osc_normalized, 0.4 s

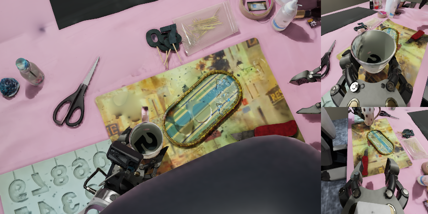R 271 -354 126, 20 88 -44, 97 -23 -1, 65. L 311 -8 83, 63 -73 -26, -76 -65 0, 81. Camera 183 12 1005, 20 -8 -98, -38 -93 0

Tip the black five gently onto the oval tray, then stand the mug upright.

[0.000, 0.000, 0.000, 0.000, 0.000, 0.000, -0.08, 0.013, -0.015, -0.009, 0.098, -0.027, -0.012, 0.34]
